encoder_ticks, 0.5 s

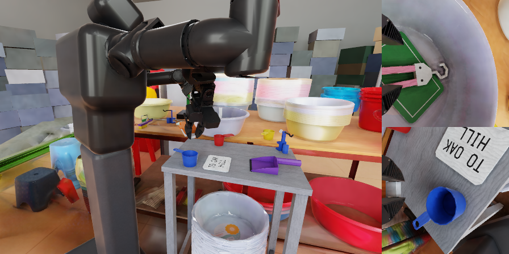R joints -44 -89 42 -154 95 -60 1, 258 -188 112, 23 41 -88, -90 44 -3, 24. L joints -77 22 -73 -76 78 56 23, 646 14 99, 60 -28 -75, -59 -79 -18, 60. Camera -275 -706 360, 68 68 -28, 71 -71 0
1553,1038,2529,297,3127,1364,2065,24,1177,2299,1217,1179,2937,2684,2315,60

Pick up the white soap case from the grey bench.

1500,1159,2509,324,3199,1249,1960,0,1195,2364,1193,1074,2876,2629,2306,48
